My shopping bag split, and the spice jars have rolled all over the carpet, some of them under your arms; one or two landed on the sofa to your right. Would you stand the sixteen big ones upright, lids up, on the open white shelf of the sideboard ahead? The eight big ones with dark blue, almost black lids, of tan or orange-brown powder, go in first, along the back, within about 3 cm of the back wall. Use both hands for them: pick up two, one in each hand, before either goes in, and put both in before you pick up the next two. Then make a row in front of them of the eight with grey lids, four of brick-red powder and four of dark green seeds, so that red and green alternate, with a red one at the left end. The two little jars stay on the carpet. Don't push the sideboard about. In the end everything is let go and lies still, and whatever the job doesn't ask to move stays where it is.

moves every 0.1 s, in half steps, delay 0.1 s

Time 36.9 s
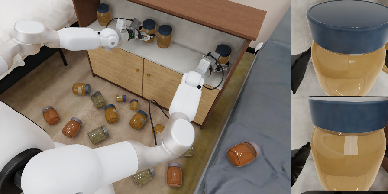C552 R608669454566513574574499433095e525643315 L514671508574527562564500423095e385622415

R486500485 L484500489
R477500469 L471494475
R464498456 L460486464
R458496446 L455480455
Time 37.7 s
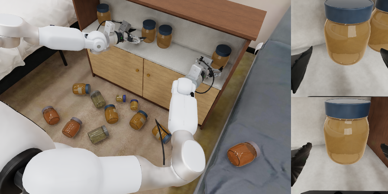C552 R594666439567513573574499433095e532644295 L497667495573528562565499424095e362617418

R454496442498498501506 L450482451485496486506
R455496443498498501506 L450484451481494483506
R455498443498500501505e504504440 L448486452480492482505
R450500444e501504443 L449488449480494482500
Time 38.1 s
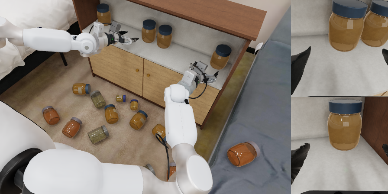C552 R585665428566514574574499433101e534644284 L487664486573528562568483428100e348618416

R444510449498498504500 L450498448480494482500
R442516453494496506500 L450506451477492481500
R444526464489496509500 L459528455478492483500e450534479
R443532475487496513500 L466540462481494483500e462542479
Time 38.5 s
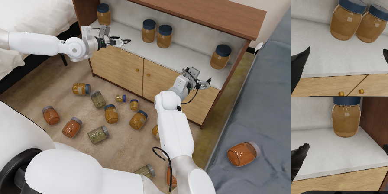C552 R574668420565520574575499434101e534644276 L477665477573527562568464436100e337622412

R443538483484496516500 L476560468478494483500
R442540488482494517500 L478568476477492481500
R444540492481494516500 L483572475477492481500
R445542493481494516500 L481574476476492484500
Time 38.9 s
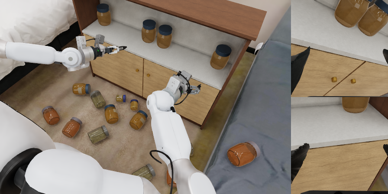C552 R563677417559537572577500437101e534643274 L473677472574527562564445446100e333629409

R444540496482494517500 L482572478476492484500
R445540498482494517500 L481568479478490483500
R446540499482494517500 L482570478478490483500
R444542501482494517500 L483572475478492483500e490556471
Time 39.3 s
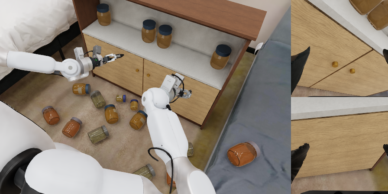C552 R552688415550555567580501440101e534644276 L469690467574527562559429460100e331637406

R445542502484496516500e493518523 L481572476474494488500e485550471
R446544504484496516500e492516526 L478574476469494491500
R446552504483494519500 L481560479466496497500
R450550502481494518500 L480558482463498504500
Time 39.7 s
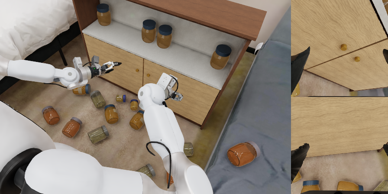C552 R541698415540569561582504442101e533646281 L466705461574536557555419479100e329643402

R454548504481494516500 L483546487464498505500
R451548508484494516500 L485546486465498507500
R450552506482494517500e501490541 L485546486466498509500
R453554507481494518500e503482545 L486544488466496509500
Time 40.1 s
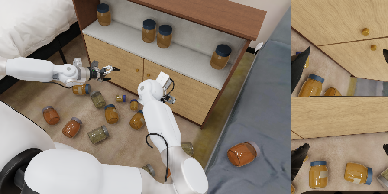C552 R531710415527581552583507445101e531648288 L463716457571554545560420502100e328644401

R461546509481494516500 L486544488467496511500e508512498
R461546512483496515500 L486544485466496513500e512518497
R455552510482496517500 L485550483467498515500
R452556510481494518500e495480554 L486554480468502517500
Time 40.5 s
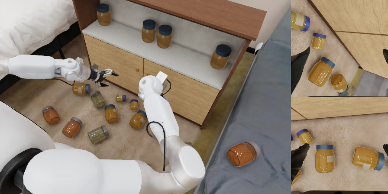C552 R523721416515590541584510447101e531646296 L459727452564571530568430523100e331645402

R458556511482494517500e498472559 L482556481471504522500
R469548514482494513500 L483554482475508524500e538530501
R467550515483494515500 L483556480477510523500e545540497
R458554516482494517500 L485560479476508522500
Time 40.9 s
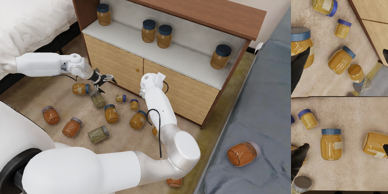C552 R515733417502596529585514449101e528643307 L454739447551585511580448530100e338648403

R457558514483496515500e484460575 L481562476474510523500
R469552518486496508500 L482558478475510524500
R479550519491496505500 L483552482477508523500e568542490
R480554517493496504500e471478564 L487546482480508521500e568550481
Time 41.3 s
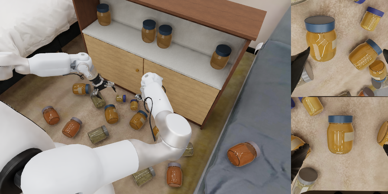C552 R506745419491598519584518450101e524639319 L449751441534594491591470530100e349653404

R488536507e480478545 L499528487486502508500
R497530511 L499520491493500504500
R497532514 L494518494494502506500
R493532504 L498514492495502503500e521526485
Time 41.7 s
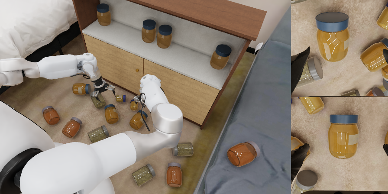C552 R505753421490598517585517450101e521637327 L448757438528594483593478530100e356659401

R492526498e487492522 L499510494497500502500e518528480
R496522500e488486523 L500514488494500501500
R505518504 L498516489
R500516507 L496516493498500504500
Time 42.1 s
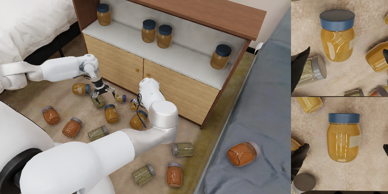C552 R504758421490598517585517450101e518637330 L447759437526594480593480530100e359662399

R498512504 L497510495
R497514499e491490517 L498510492e507514489
R498514501e490488518 L496510493498500501500e506516487
R504510502 L501510490
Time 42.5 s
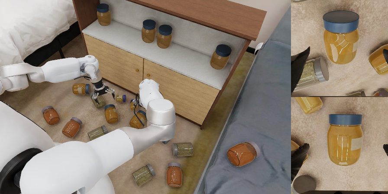C552 R503761421490598516585517450101e516637332 L446761436525595480594482529100e360663398

R500508504 L499510494
R498512504 L497512495
R498512501e489496513 L496510493
R497508499e493492511 L498504497
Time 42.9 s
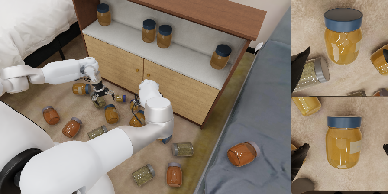C552 R503763422489598517585518450101e515637333 L446763435525595479594482530100e360665397

hold
R502496503
hold
hold
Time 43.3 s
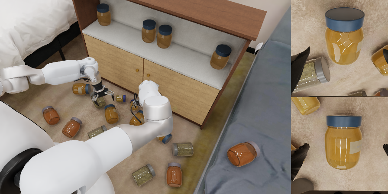C552 R503763422490598517585517450101e514637335 L446763435525595479594482530100e361665397

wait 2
R495516499 L505514492
R491530496 L511528487
R485544490498502501500 L513542478
R481550488 L511546475
R482546490 L509540476
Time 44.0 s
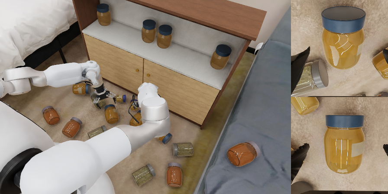C552 R502769421490598517584518449101e512640335 L448770432525595480594482530100e363667395

R483540491 L508534482
R487536494 L508532486
R488536496 L508532486
R488538496e470518513 L507532484
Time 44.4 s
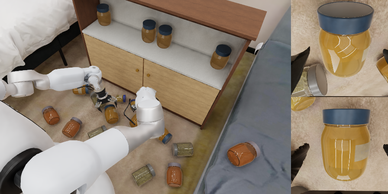C552 R500776421490598517584518449101e507645337 L450776430525595480594482530100e367669394

R488538496 L507532484
R491536496 L507532484
R489536497 L507532484
R489532497 L506528490
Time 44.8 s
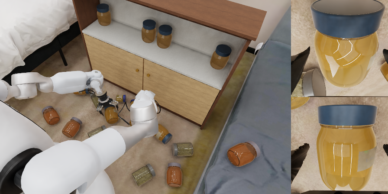C552 R499782421490598517584518449101e502648338 L452782428525595480594482530100e370670392

R491528501 L503526493
R492518498498500501465 L501514495498498501466
R490510492497500499465 L503504493498498501466
R493502492500500500473 L502496496500500500473
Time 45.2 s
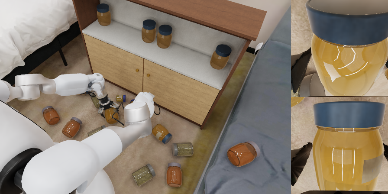C552 R498785421490598517584517449087e498651339 L452785426525595479594482530087e373670391

R494496494500500500480 L502492496500500500481
R499486494498500501480 L502484499499500498480e488490512
R499474498500500500480 L504478502499500498480e485488514
R504442502 L499454510
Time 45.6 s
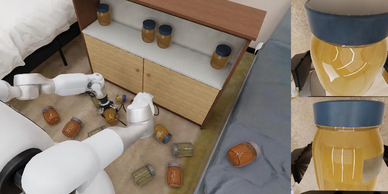C552 R497784419490598516584517449087e503648338 L451784426524595479594483531087e370669392

R507416503 L502432508
R511402507508500498490 L506412510503510493490
R517400509515500494490 L506402510505518492490
R514416503515500494490 L504402511507524491490e459484513
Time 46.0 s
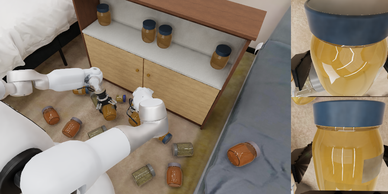C552 R498768419493598520585517449087e514638334 L450769426523595478595483525087e363667395

R514432501513500495490 L507406512508528490490e465484512
R518436503516500493490 L508420509508524490490
R521434504519500489490 L505430509507522491490
R520442502515500491490 L505444509505518492490
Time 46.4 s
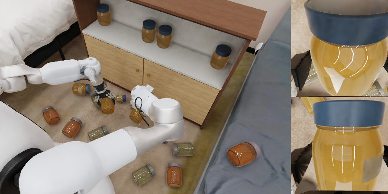C552 R501755419499595531585517451087e523630327 L449754427523595478597477506087e357663398

R515452502513500495490 L504456511504514495490
R511472503507500496490 L506474506502506496490
R507486503 L507486503e494486510
R502494503 L504494500e496488509
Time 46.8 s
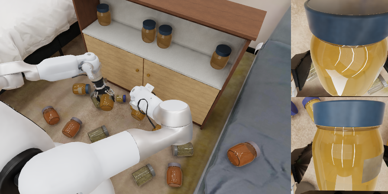C552 R503750419502594535586517451087e527626323 L450749428524595479597475500087e355661400

R500494504 L502494503
R500496504 L507492503
R500496504 L505492501
R500496504 L504494500
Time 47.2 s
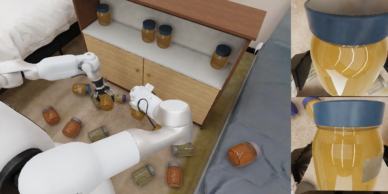C552 R502750419502593535586517452087e527626323 L449749429524595479597475500087e355660400

R502496503 L503498501
hold
hold
hold
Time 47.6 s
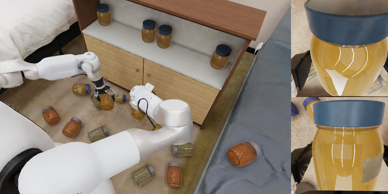C552 R503749419502593536586517452087e527625323 L450749429525595479597475500087e355659401

hold
R507484503 L502484511
R514468508502500499490 L504468523502502499490
R527440519511502496490 L512440544513502495490
R536420521515502491490 L515422556520504490490
R540408520522502487490 L516414558527506486490
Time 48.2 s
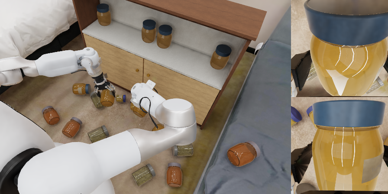C552 R507739422505591541586516452087e530621320 L451739436527595485596472496087e352656403

R541402522529502483490 L517414555535506484490e453460514
R537406515531502482490e528482446 L513416548537508485490e449460512
R535410512530502480490e524490446 L509416543537510487490
R529412510531504482490 L510418541538508489490
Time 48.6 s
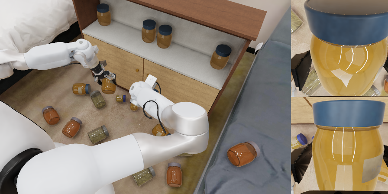C552 R515719427518578560588514455087e535616312 L454722447537593507592465484087e344649405

R528412509529502483490 L513416541538508489490
R528408511528502481490 L514414538538508489490
R533406513530504480490 L513412541538506489490
R529408513530504480490e509498472 L514412538537506492490e475470505
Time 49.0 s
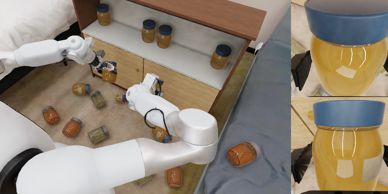C552 R521700430530560575589510456087e538613305 L456706456544585530589465469087e338645405

R528410511530504480490e508502474 L512410539539504491490e478470506
R525412511530504480490 L511410538540504493490
R524414509528504481490 L509414534539504495490
R524414509528504481490 L511412533539504495490
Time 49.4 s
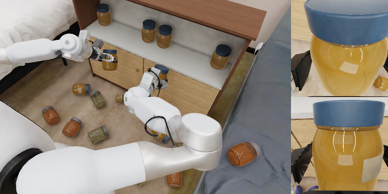C552 R527681433540537584589506455087e539612302 L458688464549571551586471458087e334641406

R525410511528504481490 L511412533539502495490
R521426511525504483490 L511414533538500498490
R520436514521504485490e500514500 L511418531537500499490
R524454528519504484490e496524512 L516430535534500498490
